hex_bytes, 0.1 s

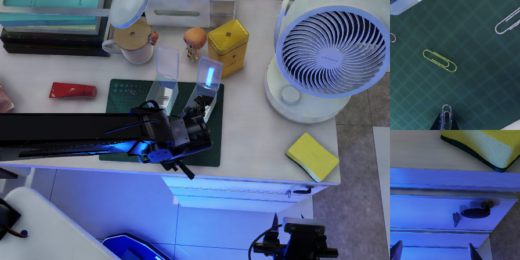R 174 748 59, 6 50 87, 100 2 -7, 53. L -94 720 211, -3 97 24, 65 20 -73, 6. Camera 735, -4 94 34, 100 5 0

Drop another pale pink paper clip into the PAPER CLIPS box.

8008008008008008006518057D878580C803847FFF
